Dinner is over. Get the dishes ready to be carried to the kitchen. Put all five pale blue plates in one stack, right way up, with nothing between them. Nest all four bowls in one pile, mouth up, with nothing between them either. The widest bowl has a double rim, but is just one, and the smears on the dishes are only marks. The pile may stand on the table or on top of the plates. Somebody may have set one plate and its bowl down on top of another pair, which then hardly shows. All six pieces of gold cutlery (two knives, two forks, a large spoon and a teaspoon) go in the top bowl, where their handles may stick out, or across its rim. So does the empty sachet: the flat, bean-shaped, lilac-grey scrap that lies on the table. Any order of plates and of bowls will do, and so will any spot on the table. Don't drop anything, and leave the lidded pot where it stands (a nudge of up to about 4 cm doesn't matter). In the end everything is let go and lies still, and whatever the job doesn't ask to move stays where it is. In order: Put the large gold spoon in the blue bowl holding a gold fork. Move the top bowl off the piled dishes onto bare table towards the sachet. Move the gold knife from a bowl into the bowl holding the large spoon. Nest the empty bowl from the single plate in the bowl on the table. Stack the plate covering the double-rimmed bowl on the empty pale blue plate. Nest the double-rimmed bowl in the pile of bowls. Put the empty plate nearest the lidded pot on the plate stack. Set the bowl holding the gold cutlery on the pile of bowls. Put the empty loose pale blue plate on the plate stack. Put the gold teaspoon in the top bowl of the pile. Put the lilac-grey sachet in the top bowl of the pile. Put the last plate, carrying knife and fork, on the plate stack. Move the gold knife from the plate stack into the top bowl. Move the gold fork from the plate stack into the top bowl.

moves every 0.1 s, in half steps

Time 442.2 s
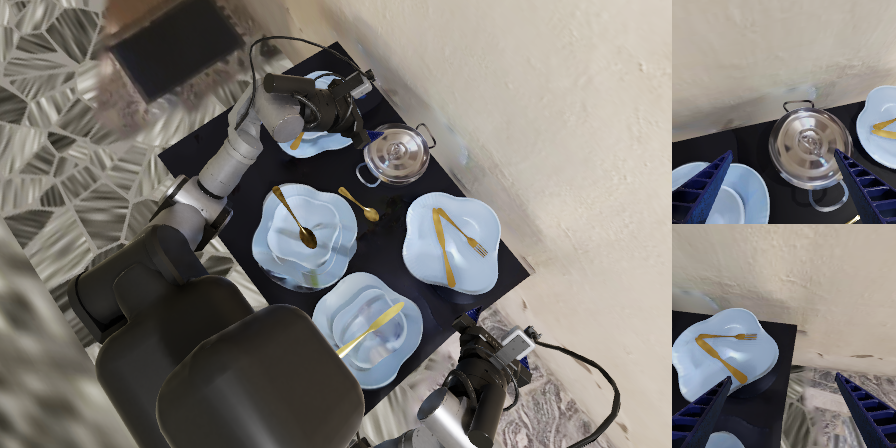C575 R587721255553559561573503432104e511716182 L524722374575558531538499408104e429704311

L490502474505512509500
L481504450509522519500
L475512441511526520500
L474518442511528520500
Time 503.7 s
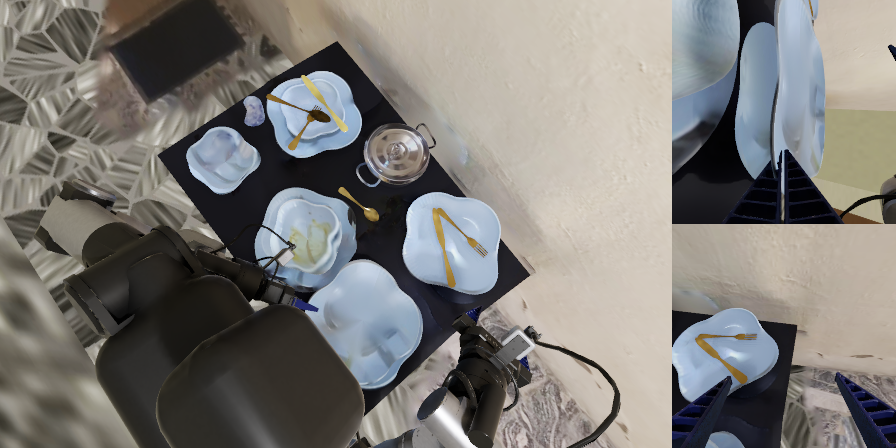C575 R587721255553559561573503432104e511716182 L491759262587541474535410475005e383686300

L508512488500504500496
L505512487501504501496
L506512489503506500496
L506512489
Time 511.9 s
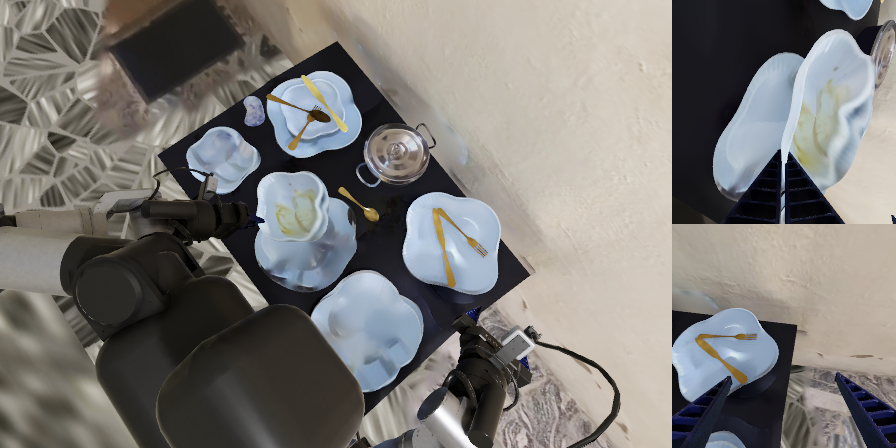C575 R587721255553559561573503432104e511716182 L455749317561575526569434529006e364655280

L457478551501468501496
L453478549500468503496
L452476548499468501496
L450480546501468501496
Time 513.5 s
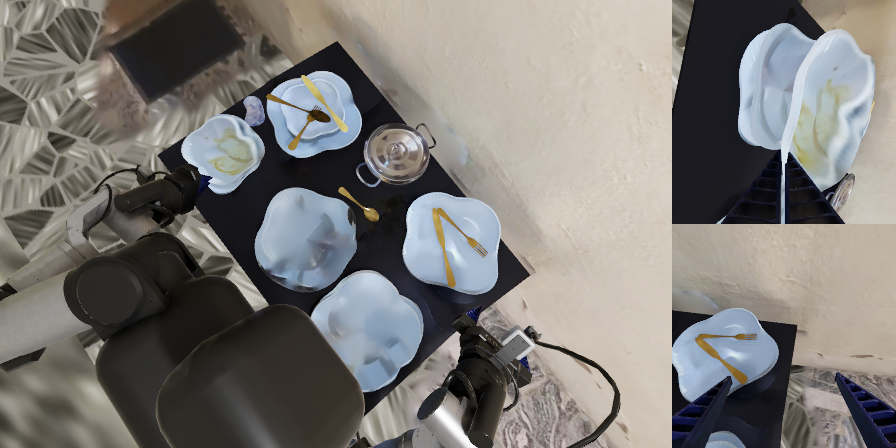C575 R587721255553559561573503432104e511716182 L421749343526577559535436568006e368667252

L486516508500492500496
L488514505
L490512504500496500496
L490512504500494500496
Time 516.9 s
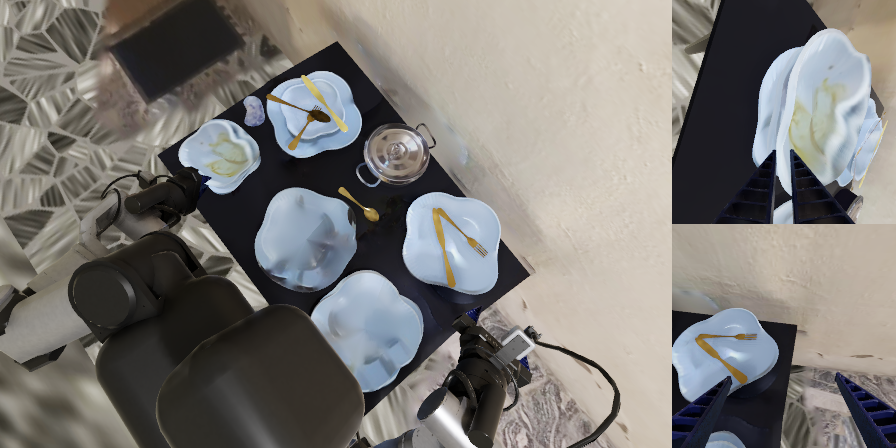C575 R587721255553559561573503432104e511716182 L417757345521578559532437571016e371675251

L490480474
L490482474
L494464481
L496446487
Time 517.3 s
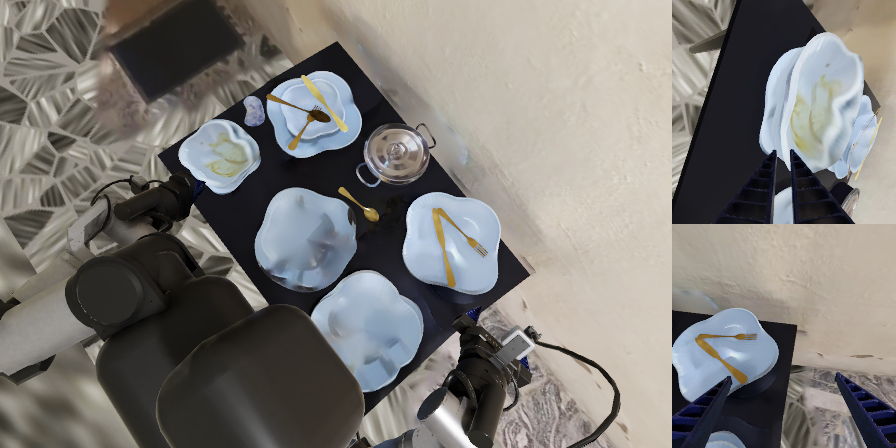C575 R587721255553559561573503432104e511716182 L416751340521578559531437571016e370669247

L497462494
L499488499
hold
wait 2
L520498489504516496500
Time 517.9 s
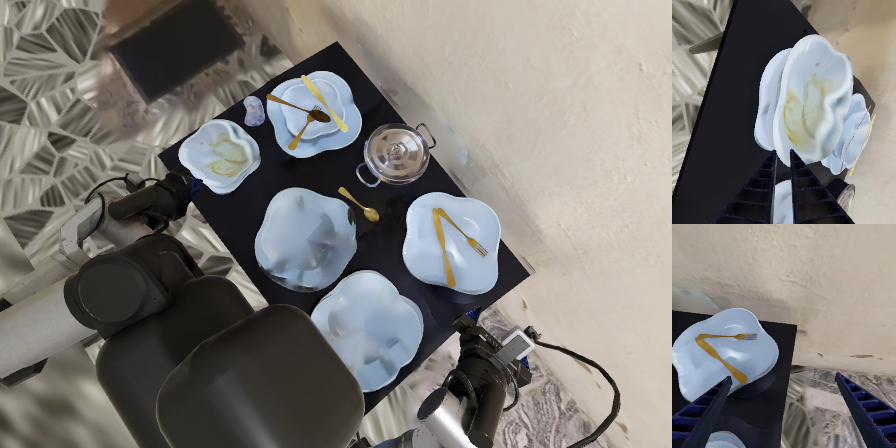C575 R587721255553559561573503432104e511716182 L417748340523577560533436569016e369665247

L541498476507530490500
L541512462505532490500
L540520460505532490500
L540524458505534490515
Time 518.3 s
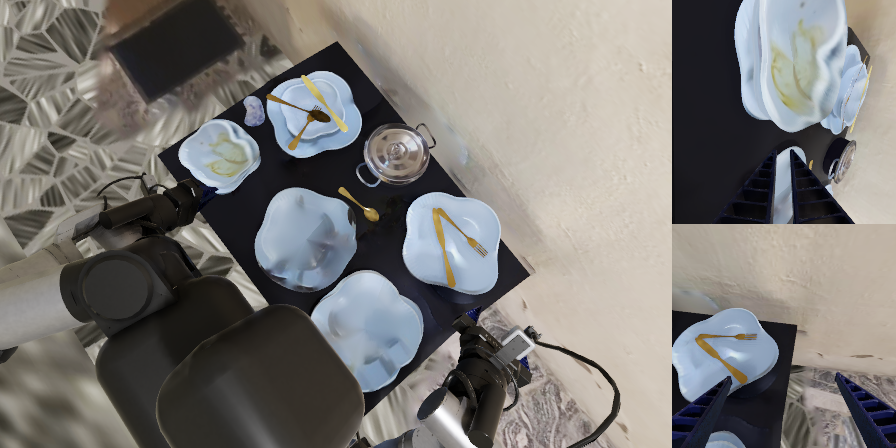C575 R587721255553559561573503432104e511716182 L427749334543570556543429556019e365656255

L539526453505534490515
L536528450505534490508
L536528448507534490500
L533528445507534490500
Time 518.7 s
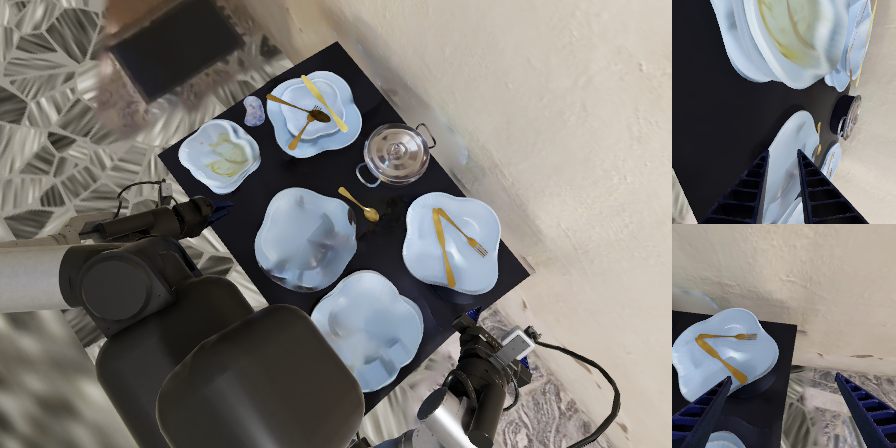C575 R587721255553559561573503432104e511716182 L435753324562563546549423540030e363653270

L532528443505534490500
L530530442505534490500
L528530442507534490500
L514520465503520494500
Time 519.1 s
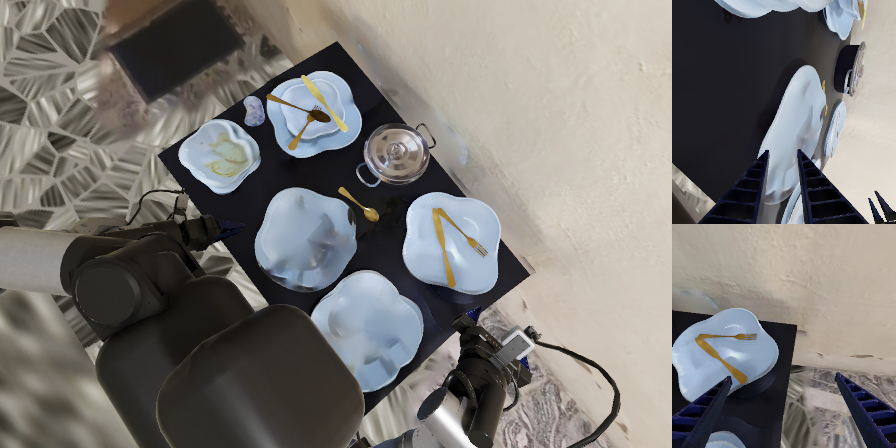C575 R587721255553559561573503432104e511716182 L442758313575557533551418525030e364657280

L510518472502516496500
L513518464505518493500
L511520462503518494500
L507512478503510497500e505514517
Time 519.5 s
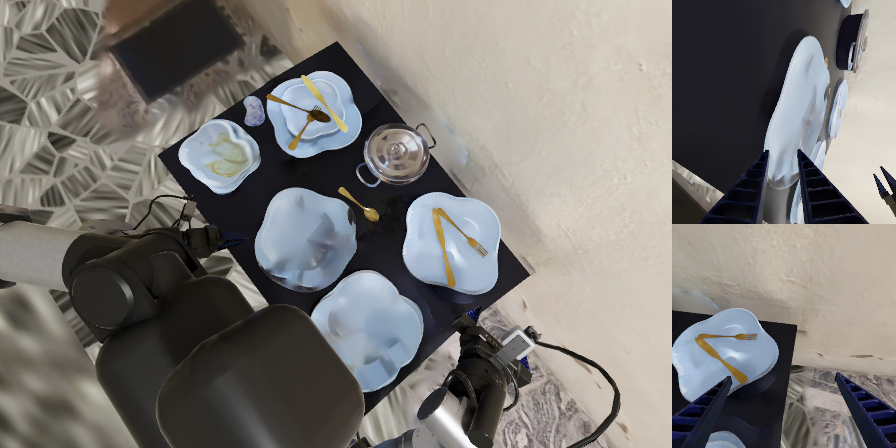C575 R587721255553559561573503432104e511716182 L444761307581553525550415517030e366662283

L505512485503508497500
L505516482500510497500
L503516483501508499500
L503512486501506499500
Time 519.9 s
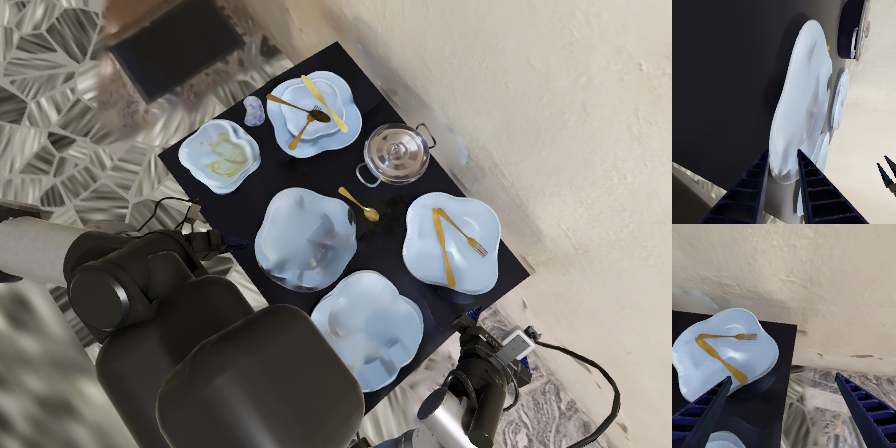C575 R587721255553559561573503432104e511716182 L445764304583551521550414513030e367664286

L503510486501506499500
L503510489501506499500
L502510487500506497500
L502508487500506497500
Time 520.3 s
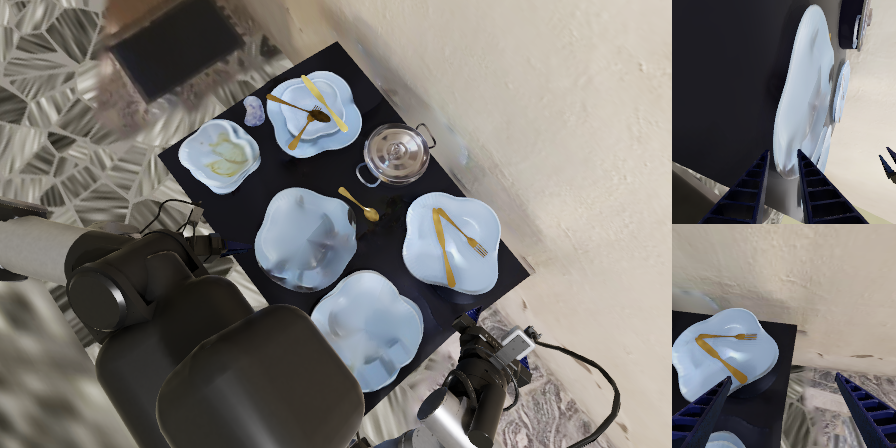C575 R587721255553559561573503432104e511716182 L446766302585550518549413510030e368667286

L502506493
L502502496
hold
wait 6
L503506500
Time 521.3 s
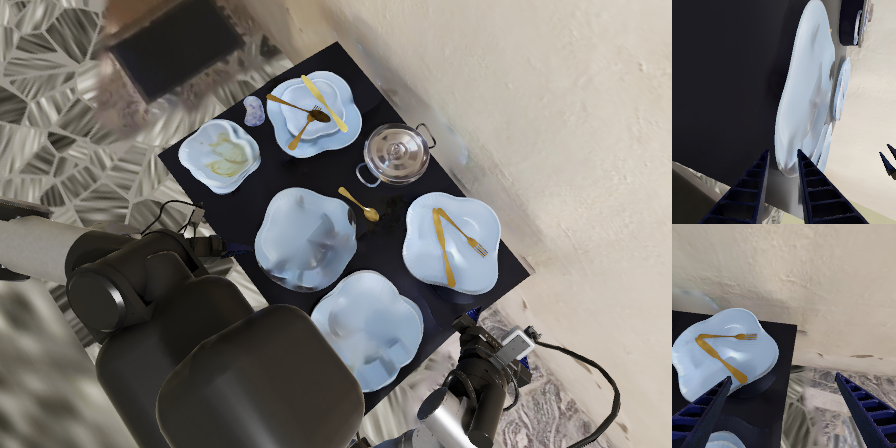C575 R587721255553559561573503432104e511716182 L446766301585550517549413510030e368668287

L504512502
L503512503
L501512501
L504512502
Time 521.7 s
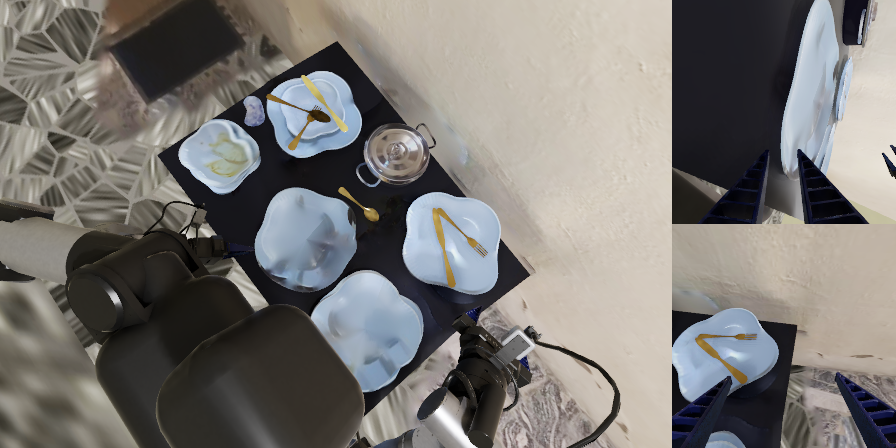C575 R587721255553559561573503432104e511716182 L446769301585550517549413509030e369670287

L504510502
L501508501
L500508500
L500508500
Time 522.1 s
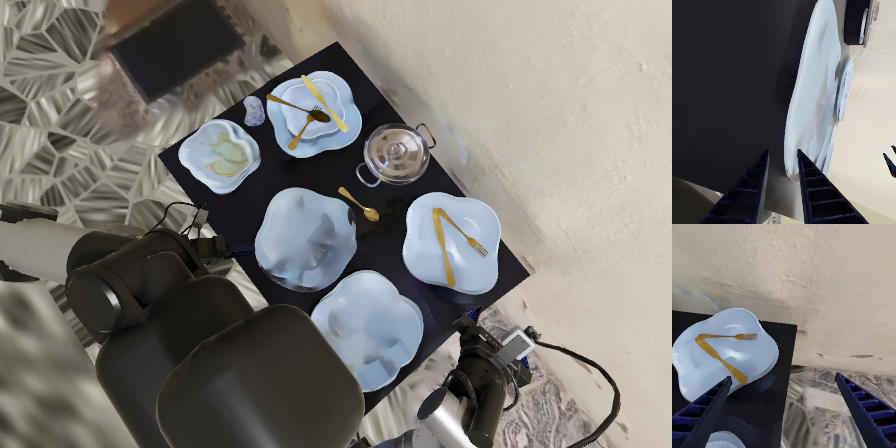C575 R587721255553559561573503432104e511716182 L447770301585549517548413509030e369671286

L500500500
L500500500500500500500
hold
hold
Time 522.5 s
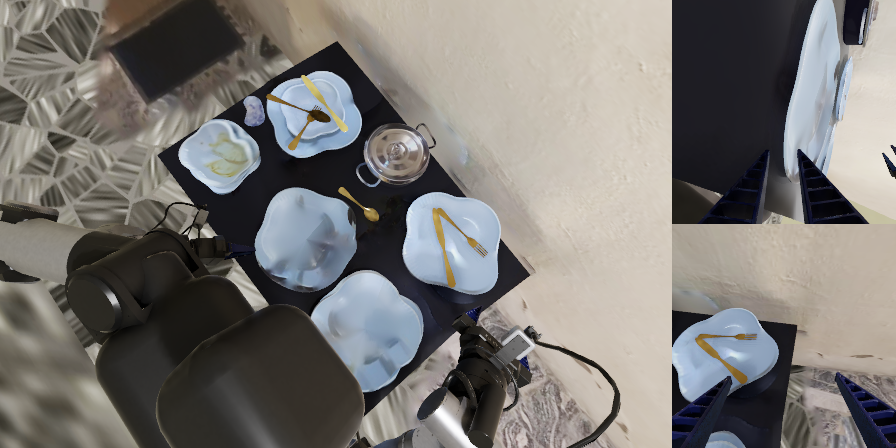C575 R587721255553559561573503432104e511716182 L447770301585549517548413509030e369672286

L513500505
L525500507
L532500508
L532500508
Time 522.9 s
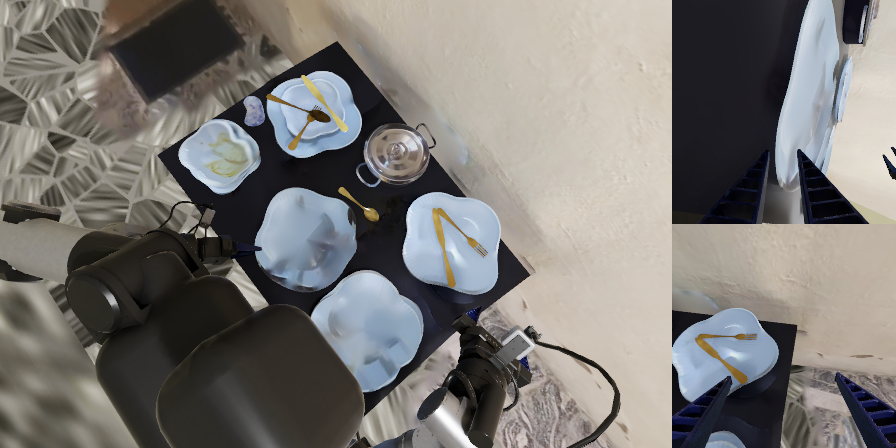C575 R587721255553559561573503432104e511716182 L452770301585549517548413509030e370673287

L531500510
L531500510
L518500508
L507500505
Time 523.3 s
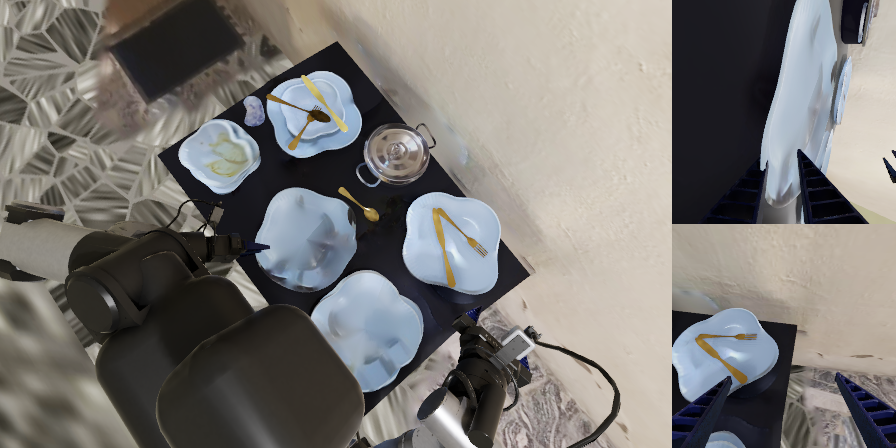C575 R587721255553559561573503432104e511716182 L457770302586549517548413509030e370674287

L500500503500500500470
L500500503500500500470
L501498504500500500484
hold
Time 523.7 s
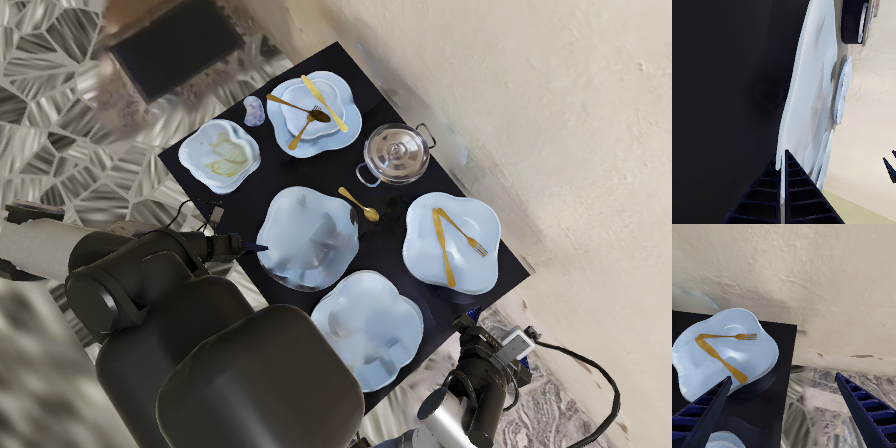C575 R587721255553559561573503432104e511716182 L457770303586549517548413509006e370674287

hold
hold
L501486501
L500470500
L501446499502500493496
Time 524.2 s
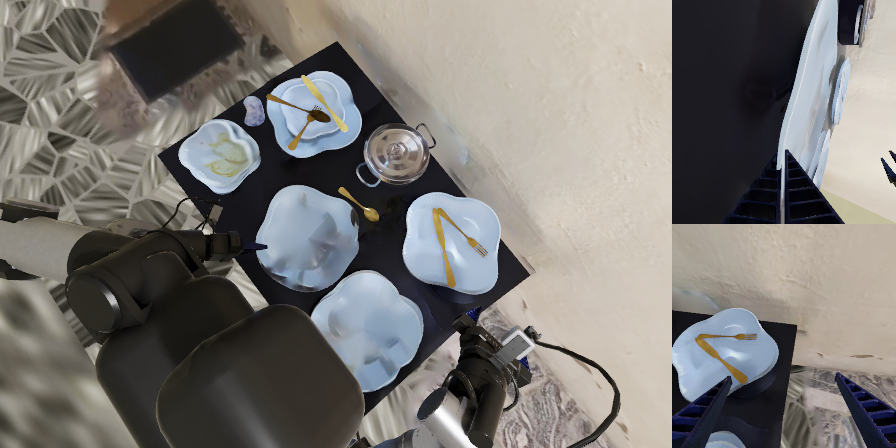C575 R587721255553559561573503432104e511716182 L456766303586549517548413510005e369671288

L501430499503500486496
L501454499502500490496
L501484499
L503496500
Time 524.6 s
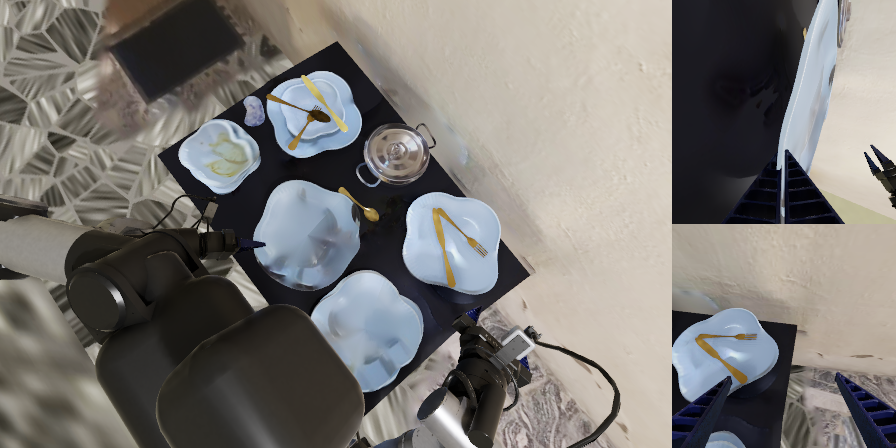C575 R587721255553559561573503432104e511716182 L457759303588545518544410509005e368667288

hold
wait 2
L519488479500506500496
L538478462500514500496
L550478451497518500496
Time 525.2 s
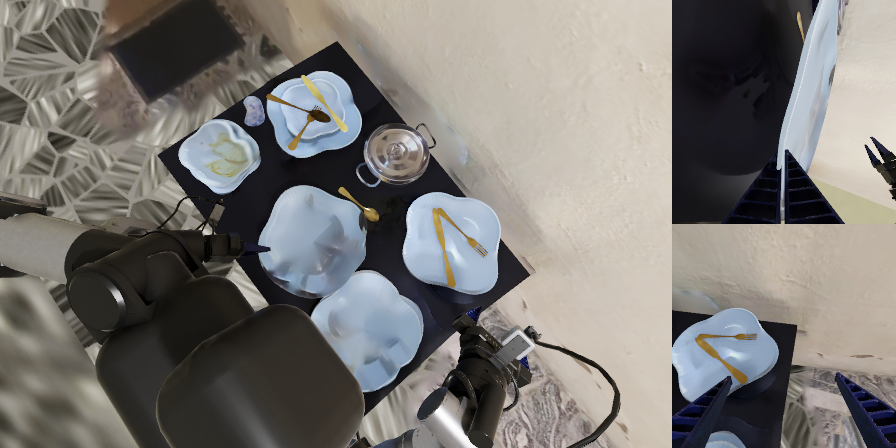C575 R587721255553559561573503432104e511716182 L461756298588545512545411506005e368666289

L552488447497518500496
L550490445499518499496
L550492445497518500496
L550494445497518500496
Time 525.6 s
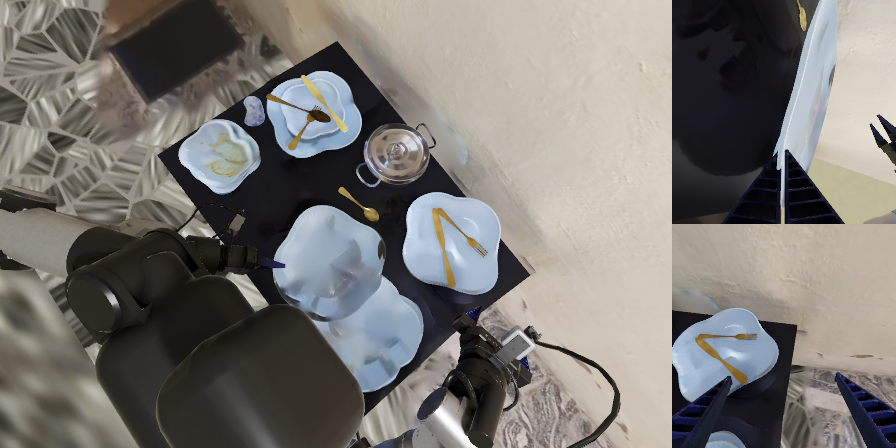C575 R587721255553559561573503432104e511716182 L471755287589546500546411502005e370669292

L550496445497520500496
L549498444497520500496
L549498444496520498496
L547500442496518498496
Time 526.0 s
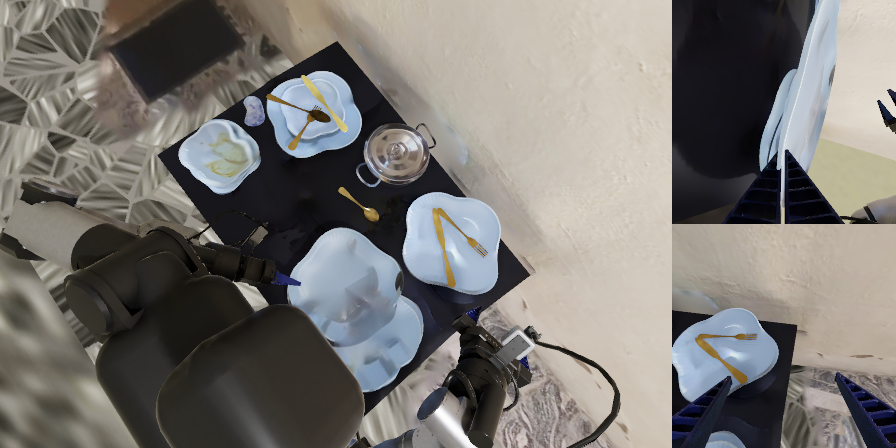C575 R587721255553559561573503432104e511716182 L481756276588546487546411497005e374674297

L546500444497520500496
L530498464499512499496
L524500470499510499496
L525506463499512501496
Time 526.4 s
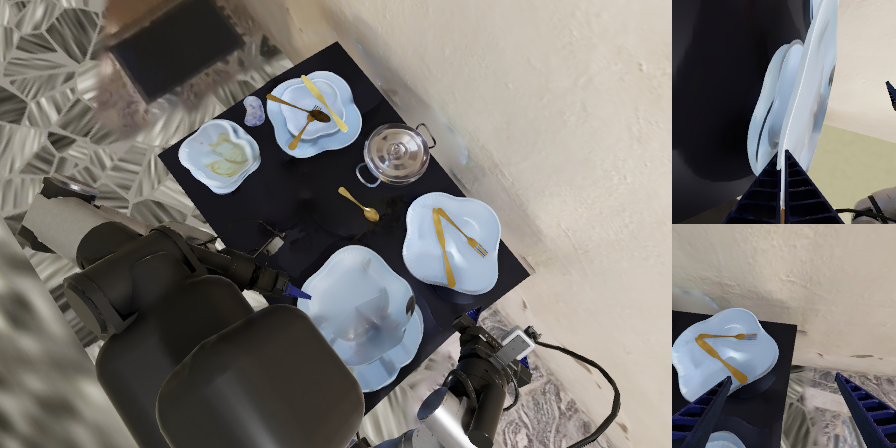C575 R587721255553559561573503432104e511716182 L487756268586547478546412494005e379680301

L528504466499512499496
L518500478499506499496
L511506482499506501496
L512508481497506500496
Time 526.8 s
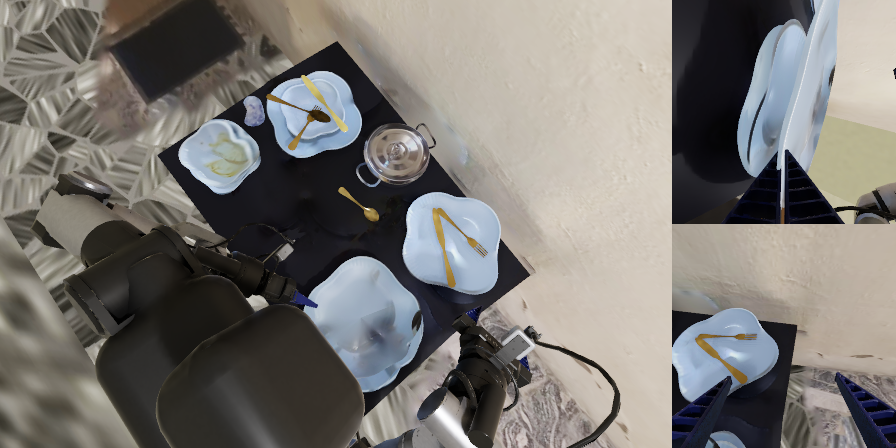C575 R587721255553559561573503432104e511716182 L491757264584546473546412492005e383683303

L513508482499506499496
L510508485
L509506486500504500496
L509506486500506500496
